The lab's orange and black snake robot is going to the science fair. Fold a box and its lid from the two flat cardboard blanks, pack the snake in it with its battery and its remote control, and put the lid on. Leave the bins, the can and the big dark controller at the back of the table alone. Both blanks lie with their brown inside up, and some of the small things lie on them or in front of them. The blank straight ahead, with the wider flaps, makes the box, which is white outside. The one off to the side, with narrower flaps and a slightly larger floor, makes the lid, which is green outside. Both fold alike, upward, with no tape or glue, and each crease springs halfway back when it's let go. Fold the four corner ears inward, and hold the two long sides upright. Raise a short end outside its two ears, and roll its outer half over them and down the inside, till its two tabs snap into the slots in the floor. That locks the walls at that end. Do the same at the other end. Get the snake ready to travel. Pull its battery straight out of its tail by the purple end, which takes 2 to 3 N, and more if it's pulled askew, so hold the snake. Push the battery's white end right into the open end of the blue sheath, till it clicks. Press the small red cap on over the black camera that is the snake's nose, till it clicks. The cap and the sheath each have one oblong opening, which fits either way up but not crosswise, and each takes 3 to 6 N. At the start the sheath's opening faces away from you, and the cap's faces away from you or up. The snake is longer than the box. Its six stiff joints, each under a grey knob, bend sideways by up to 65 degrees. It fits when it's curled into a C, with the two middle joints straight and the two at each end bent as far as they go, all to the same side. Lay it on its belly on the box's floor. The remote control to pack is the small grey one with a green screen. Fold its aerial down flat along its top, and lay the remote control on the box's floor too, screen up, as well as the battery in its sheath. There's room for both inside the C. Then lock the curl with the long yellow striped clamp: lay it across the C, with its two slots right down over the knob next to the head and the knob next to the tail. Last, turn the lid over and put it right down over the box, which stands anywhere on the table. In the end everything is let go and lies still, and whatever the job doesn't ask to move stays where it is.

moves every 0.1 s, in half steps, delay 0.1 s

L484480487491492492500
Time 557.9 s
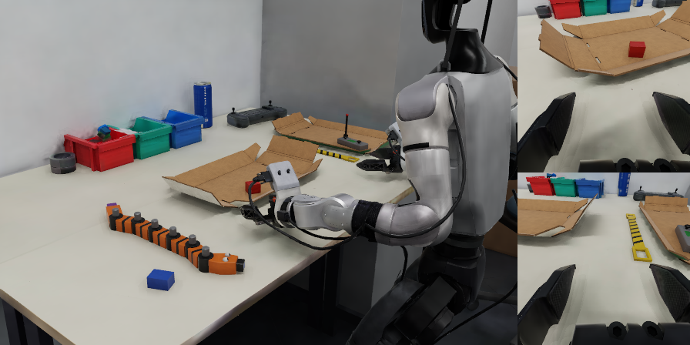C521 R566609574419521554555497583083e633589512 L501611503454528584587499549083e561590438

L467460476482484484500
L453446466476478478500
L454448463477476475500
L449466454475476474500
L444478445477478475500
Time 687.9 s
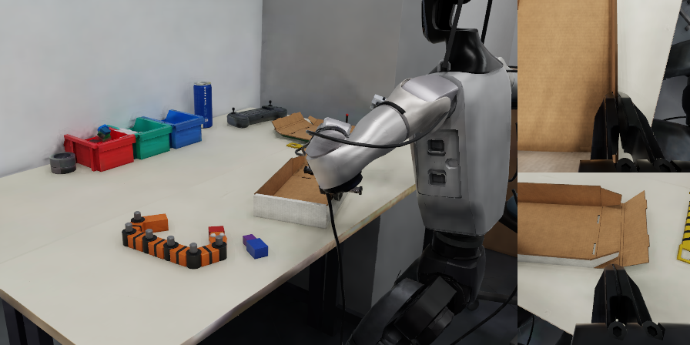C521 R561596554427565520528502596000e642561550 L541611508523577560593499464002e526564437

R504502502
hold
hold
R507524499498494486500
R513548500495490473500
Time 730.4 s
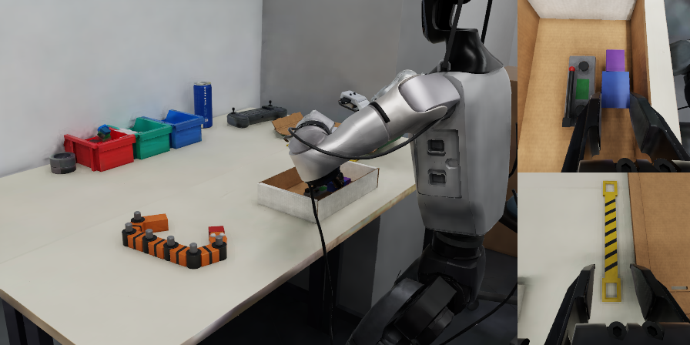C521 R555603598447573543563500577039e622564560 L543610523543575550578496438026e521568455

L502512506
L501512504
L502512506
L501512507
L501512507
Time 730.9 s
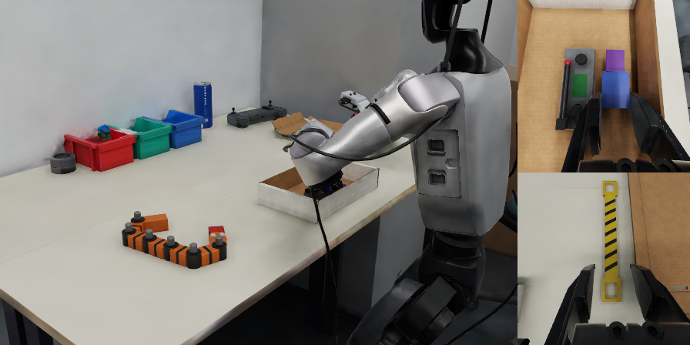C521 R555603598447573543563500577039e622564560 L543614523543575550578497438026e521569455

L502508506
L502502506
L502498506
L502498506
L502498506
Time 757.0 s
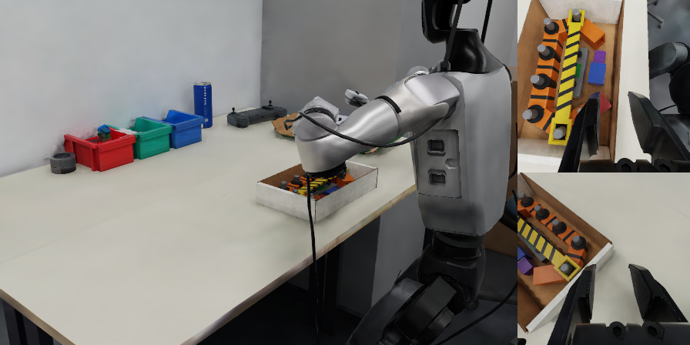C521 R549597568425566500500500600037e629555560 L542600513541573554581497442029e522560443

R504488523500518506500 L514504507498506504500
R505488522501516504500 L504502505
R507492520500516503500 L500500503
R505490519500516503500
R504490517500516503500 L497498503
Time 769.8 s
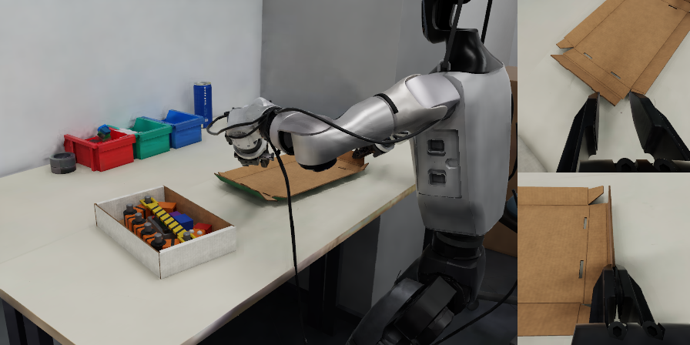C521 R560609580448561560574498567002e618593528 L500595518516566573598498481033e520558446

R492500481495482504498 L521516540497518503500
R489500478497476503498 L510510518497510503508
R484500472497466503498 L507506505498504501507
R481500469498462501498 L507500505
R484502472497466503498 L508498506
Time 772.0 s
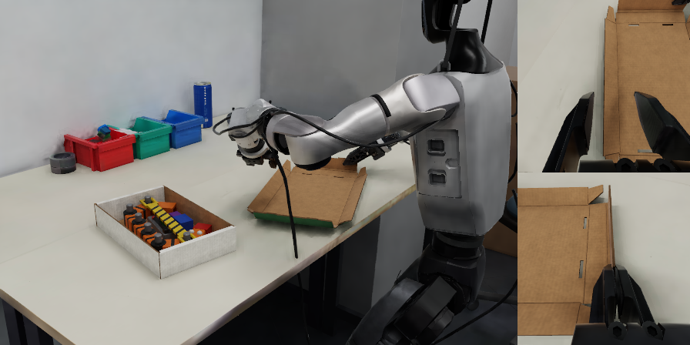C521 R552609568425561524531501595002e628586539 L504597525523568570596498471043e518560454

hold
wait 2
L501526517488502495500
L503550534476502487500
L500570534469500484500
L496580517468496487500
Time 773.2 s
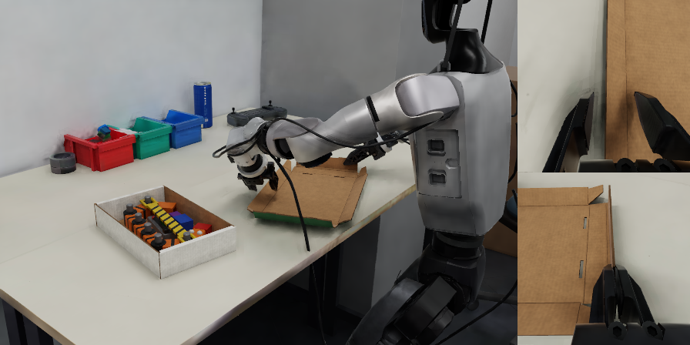C521 R552609568425561525532501595002e628586539 L505614531530576558595485472043e519565469

L523506494
L523498496
L520492496
L519492497500498500500
L517494496501498502500
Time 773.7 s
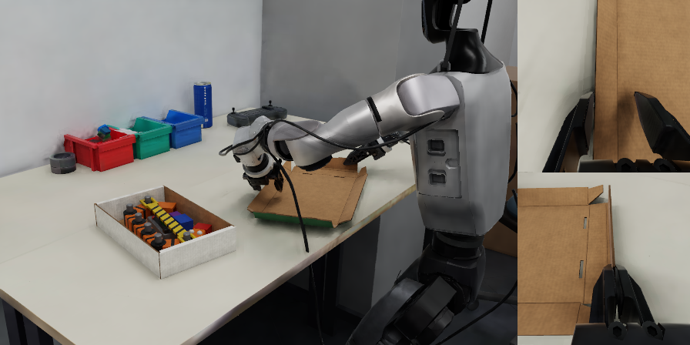C521 R552609568425561524532501595002e628586539 L508614530528577557595487472043e519565466

L520494499503500503500
L523494499503502503500
L523496499504502505491
L527498498504504505490
L530502498504504505488
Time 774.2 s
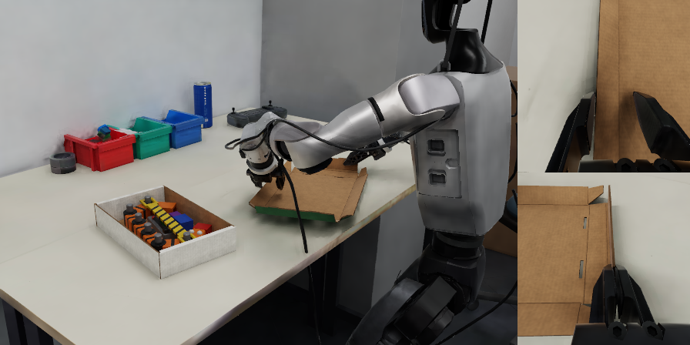C521 R552609567425561523531502595002e628586539 L508612529520578560596496474038e519565461

L536504499503506503492
L531504500502504499490
L525504502500504494493
L520514502501504492492
L518524500498504491494
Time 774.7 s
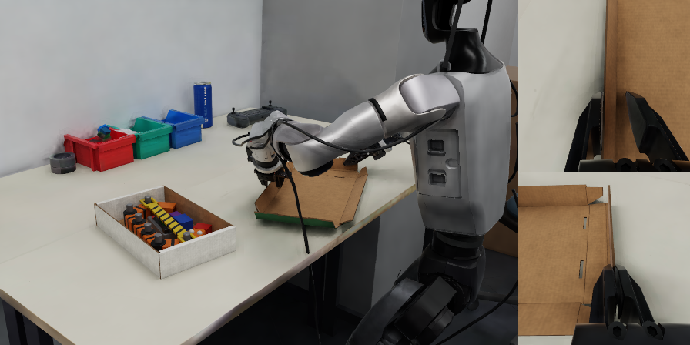C521 R552609568425561524531501595002e628586539 L509611529515578561596503474023e519565459

L515522503498504491494
L513520500496506493500
L510516499496504493500
L507512499496504493500
R497496497 L506512500498504494492
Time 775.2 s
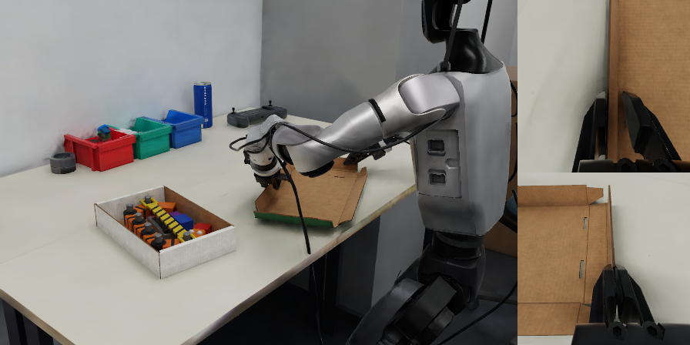C521 R552609568425561525532501595002e628586539 L508613530517577562596501473017e519566460

R498492494 L503510500497504497492
R499494496 L507508499497502497487
R499494496 L512510498496502495491
R497496497 L510510499497500497494
R497496497 L509510498497500497495
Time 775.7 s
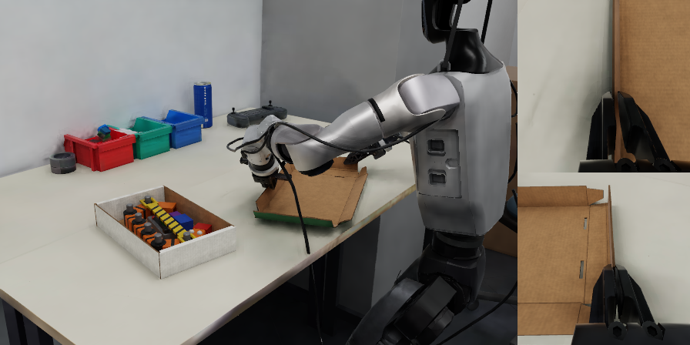C521 R552609568425562525532500595002e628586539 L508613530518577561596500471006e519566461

R497496497 L509510498497500497495
R497496497498498501540 L509508498498500494495
R497498497498498501540 L509508498496500493495
R497486500499494498537 L507508496496500493495
R497476503499492496518 L506508498496500495496
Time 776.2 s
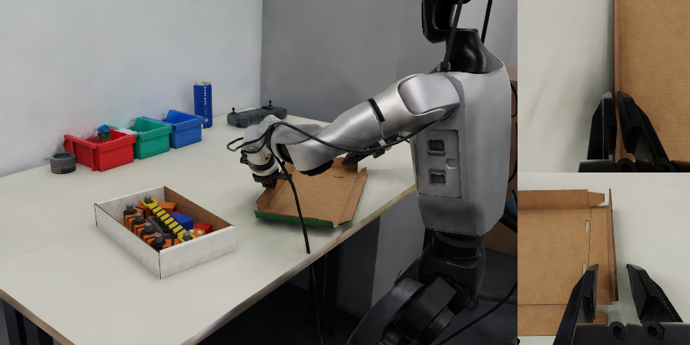C521 R551608568425561525532501595038e627586539 L508613530519577561596499471006e519566462

R498474504499492496506 L506508498
R503482503498494494500 L505506496
R503486503498496494500 L505506496
R503488503498496494500 L505508496
R503490503497496497500 L505508496
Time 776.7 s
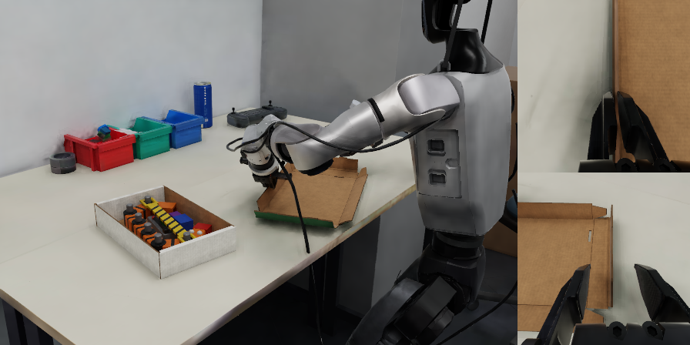C521 R550602569424562521527500596049e625584544 L508613530520577561596498471005e519566462

R502490506497496497500 L505506496
R502488506 L505506496
R504496505 L505506496
R505502503 L505506496
R505504503e504492507 L505508496
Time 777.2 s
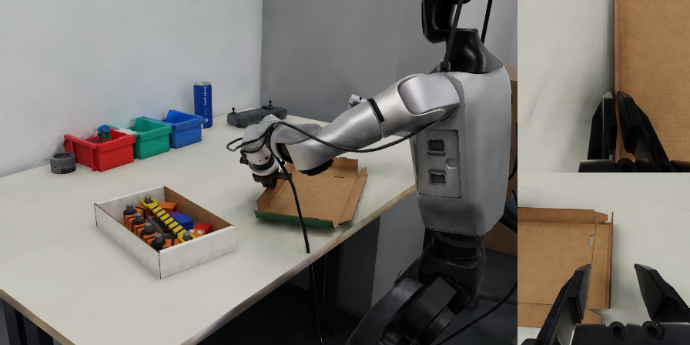C521 R549599569424562519525501597049e624583546 L508613530520577561596498471005e519566462

R504504505 L505508496
R503504503 L505506496
R503508500 L505506496
R504504502 L505508496
R504504502 L505508496
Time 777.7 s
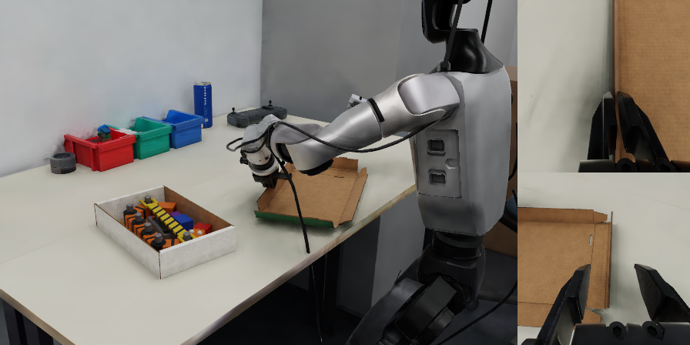C521 R550599570424563519525501597049e624582547 L508613530520577561596498471005e519566462

L505506496
L505508496
L505506496
L505506496
L506504495
L509502495
L510500494
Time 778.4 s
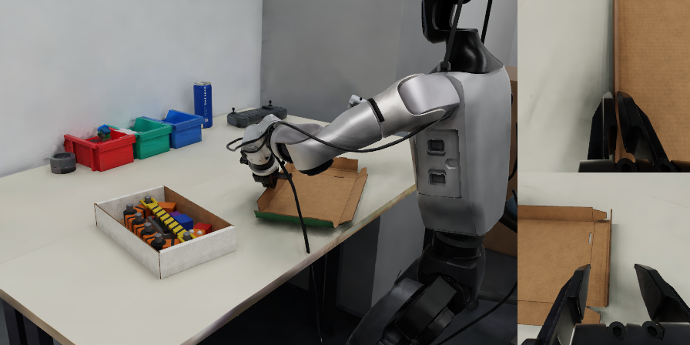C521 R550600570425563518525501597049e624582547 L508613530520577561596498471005e519566462

L509500495
L506500495
L503500497
hold
hold
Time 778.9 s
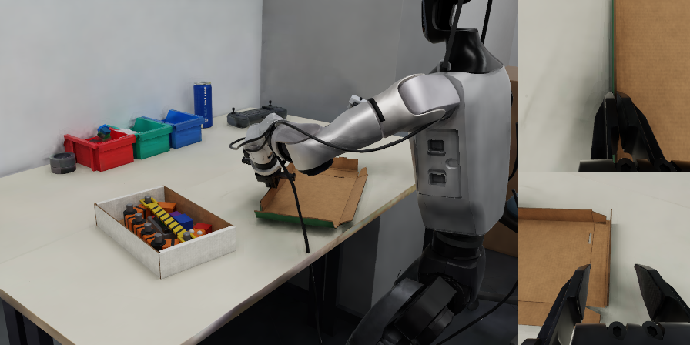C521 R550600570425563519525501597049e623582547 L510613530520577560596498471002e519566461

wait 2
R472504510499498496500
R444508521498496491500
R431516527498496488500
R435528528497496484500
R432528528497496484500
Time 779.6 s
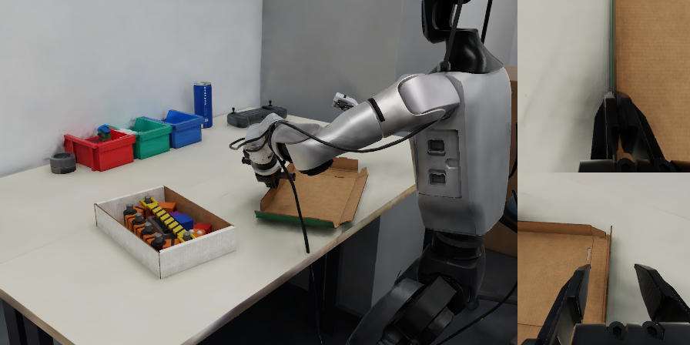C521 R540600573426566516522501598049e614579552 L510613530520577560596497471002e519566461

R431524529498496486500
R431524529498496486500
R430522532498496486500
R430522532500496487500
R451542526499498490500
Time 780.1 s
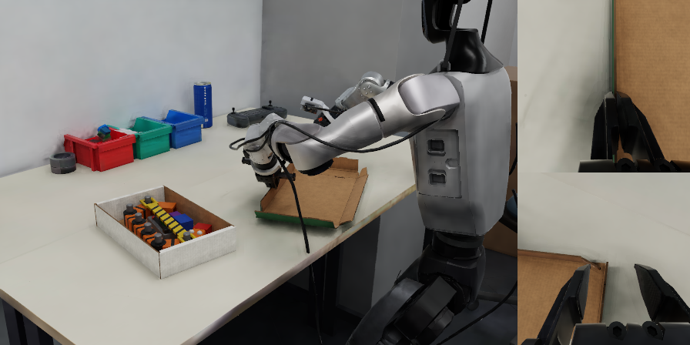C521 R524604579432572511518502598049e598573557 L510613530520577560596497471002e519566461

R469562519501498492500
R501548502
R524524491
R542514472
R534494469
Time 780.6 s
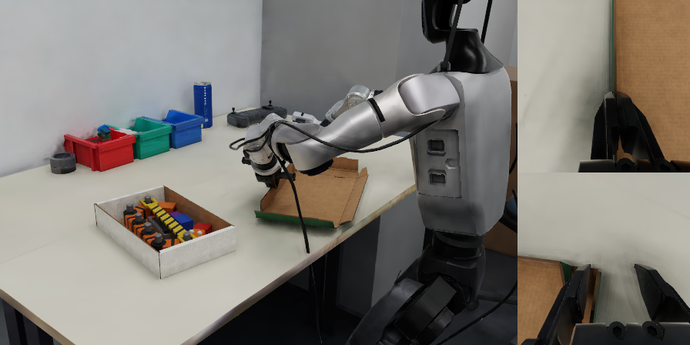C521 R523614581436576511518501598049e593573555 L510613530520577560596497471002e519566461

R537482466502502506500
R547480466502504509500
R557478468503508510500e575526487
R562476474505512512500
R540476479503508510500
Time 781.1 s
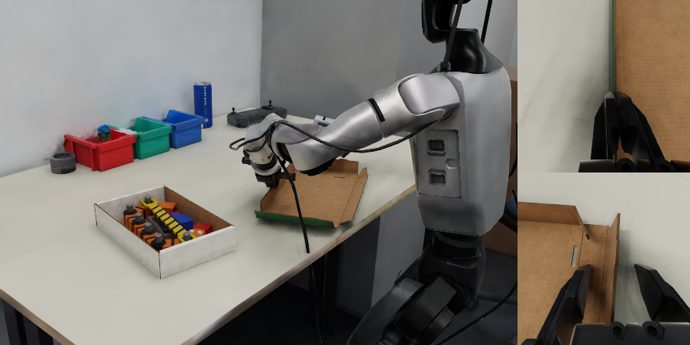C521 R536615575435575515523500597049e608579553 L510613530521577560596497471002e519566461

R533474483502506512500
R532476489503508510500
R535480489503508510500
R524478491505506509500
R513482494504502507500
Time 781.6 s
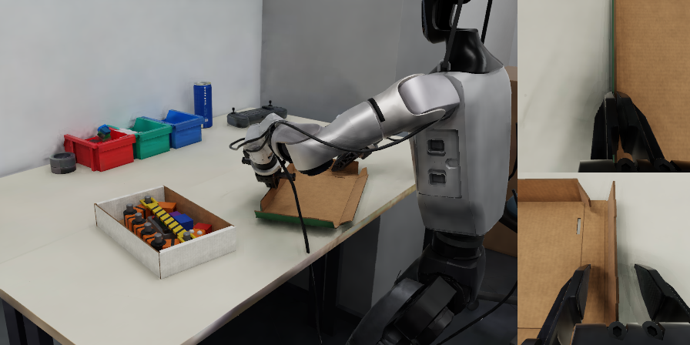C521 R546613571433571520530501595049e619582548 L510613530521577560596497471002e519566461

R503486497502500506500
R497490497
R493490495503500503481
R493492495501500502481
R495496494501500502474
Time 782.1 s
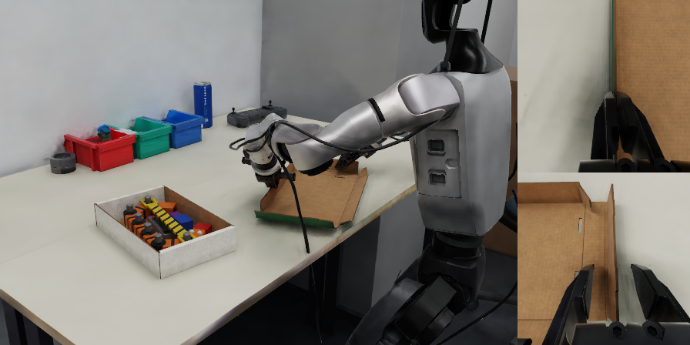C521 R548612571432570522531500595032e622583547 L510613530521577560596497471002e519566461

R495496494500498503483
R493494495500498503476
R495494497501498502483
R496494495501500502495
R496494498
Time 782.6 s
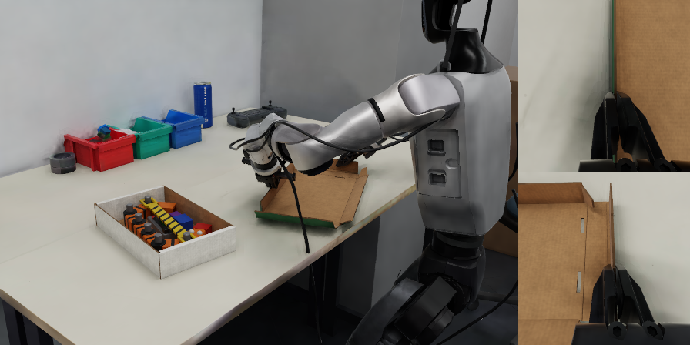C521 R547612570431569522531501595002e621583547 L510613530521577560596497471002e519566461

R496496498
R497496500
R497496497513498497498
R495494494528498492498
R494494490538498489498
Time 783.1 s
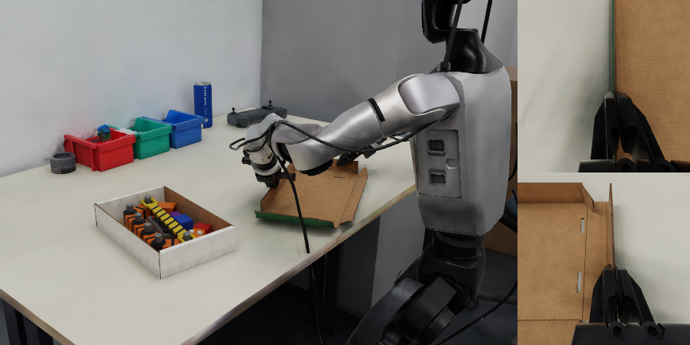C521 R547611570432569525531496595002e621584546 L510613530521577560596497471002e519566461

R494494490542498488498
R495494488542498488498
R495494488542498488498
R494494487541498487498
R494494487541498487498
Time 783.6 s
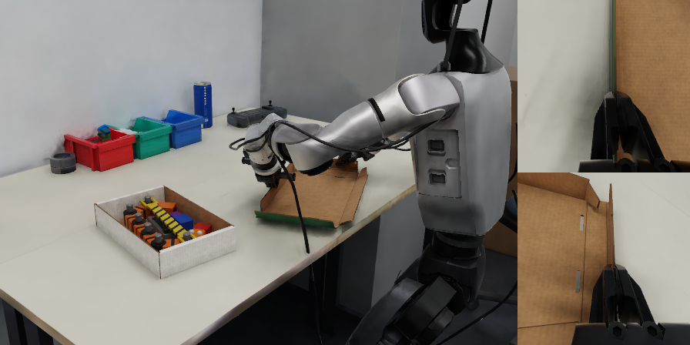C521 R547610568439565546529465589002e618585545 L510613530520577560596497471002e519566461

R497498490526498491498
R498500491512498495498
R499502493
R498502494e502496506
R498502494e502494506
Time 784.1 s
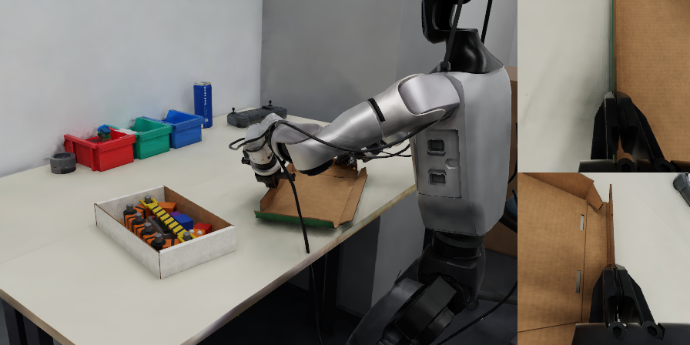C521 R546609567442560555527451583002e616586544 L509613530520577560596497472002e519566461

R499502496
R500504497
R500504497
hold
hold
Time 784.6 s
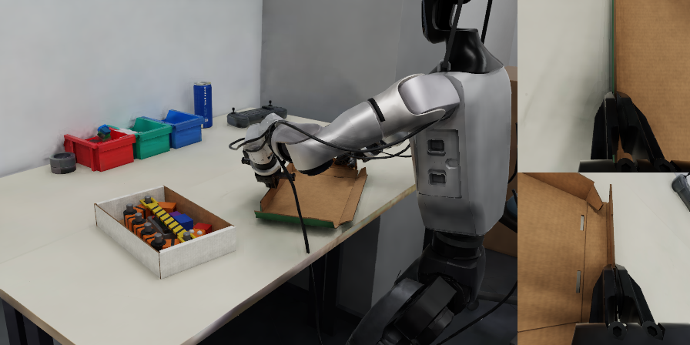C521 R546609567441559555527450582002e616586545 L509613530520577560596497472002e519566461

hold
hold
hold
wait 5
R528496492488500502524
R555490485475500505524
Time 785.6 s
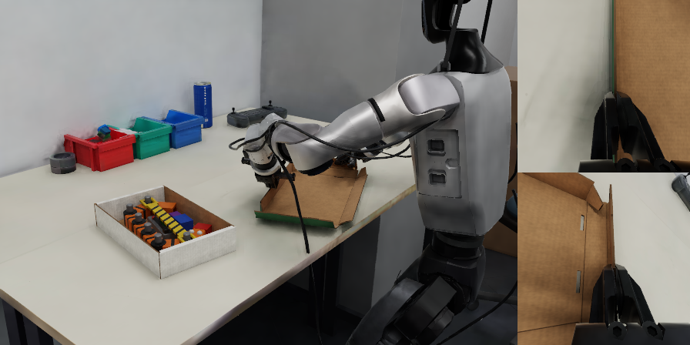C521 R546610566441560554527451583006e617585545 L510613530520577560596497471002e519566461

R574478485470502507524
R571464495471506512511
R558470514469500510513
R550478531471494509509e579426523
R540484550470490507509e568412532
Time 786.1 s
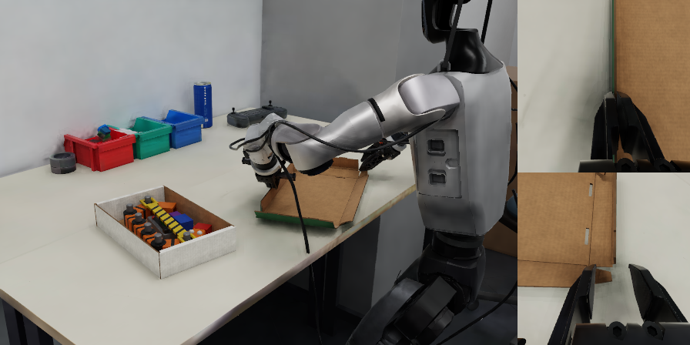C521 R562609563440572534525476594038e632581542 L510613530521577560596497471002e519566461

R532488557465490508505
R521502553469492510505
R518516550479494510500
R506526529494498505500
R496532508
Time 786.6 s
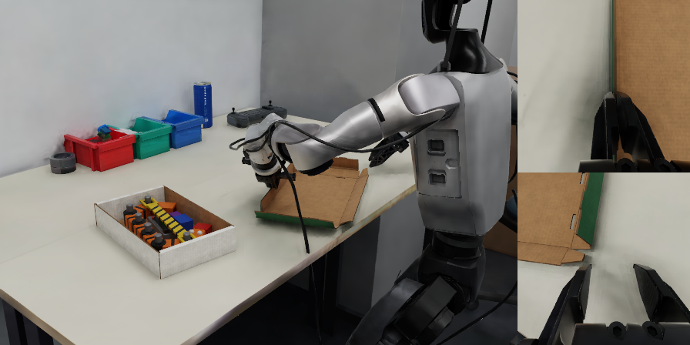C521 R568612570434575508517504598047e640569547 L510613530521577560596497471002e519566461

R484514487507502499500
R477494482507502499500
R476482481507502499500
R476480481
R485486492
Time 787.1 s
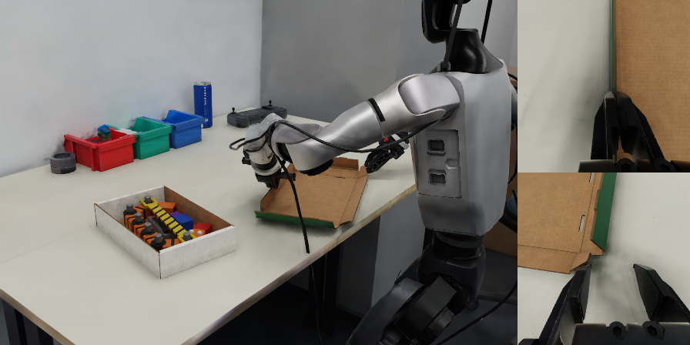C521 R564613565434575509517503599047e638572547 L510613530521577560596497471002e519566461

R493490501
R505494522
R509492539
R524494532506504500500
R534496521507506499500
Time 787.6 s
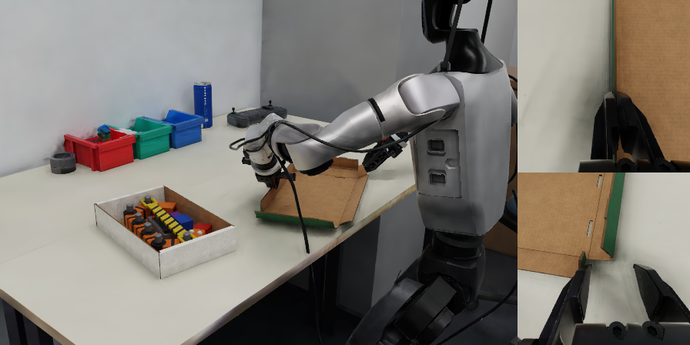C521 R563612564434575507516505599047e637572547 L510613530521577560596497471002e519566461

R535492510508504501500
R523486509510502502500
R519486513511502504500
R516488513510502502500
R516490513511502501500
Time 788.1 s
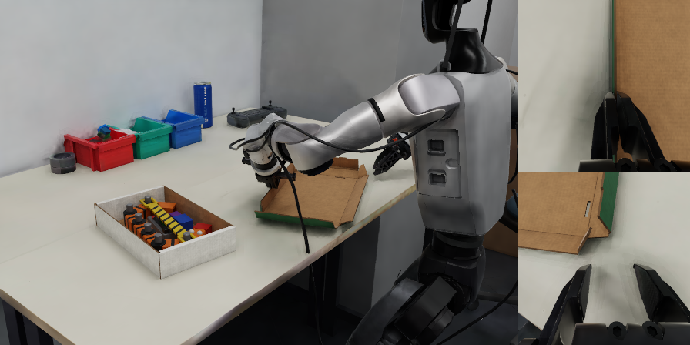C521 R570613563435575507517506598047e643570544 L510613530521577560596497471002e519566461

R515490511511502501500
R515490511510502499500
R512490514508502501500
R507492515508502501500
R504492517508502501500
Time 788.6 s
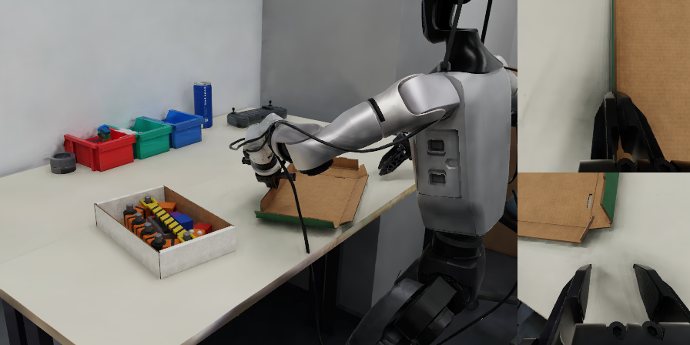C521 R573613562434575508517505598047e645568542 L510613530521577560596497471002e519566461

R503492516508502501500
R503494516507502499500
R504494517509502498500
R503494516509502498500
R503496513507502499500
